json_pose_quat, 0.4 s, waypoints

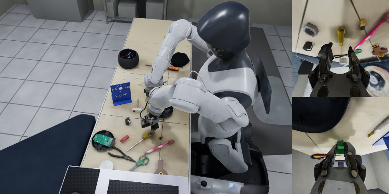R 393 -119 36, 9 -37 -93, 97 23 1, 21. L 363 181 62, 18 20 -96, -74 67 0, 46. Camera 291 835 1122, 9 -64 -76, -99 -15 1
{"right": {"position": [0.393, -0.119, 0.036], "rotation": [0.153, 0.609, 0.769, -0.117], "gripper": 0.021}, "left": {"position": [0.363, 0.181, 0.062], "rotation": [0.123, -0.403, 0.905, 0.054], "gripper": 0.046}}

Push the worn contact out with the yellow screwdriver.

{"right": {"position": [0.391, -0.119, 0.025], "rotation": [0.151, 0.608, 0.770, -0.119], "gripper": 0.000}, "left": {"position": [0.362, 0.180, 0.061], "rotation": [0.124, -0.403, 0.905, 0.053], "gripper": 0.045}}
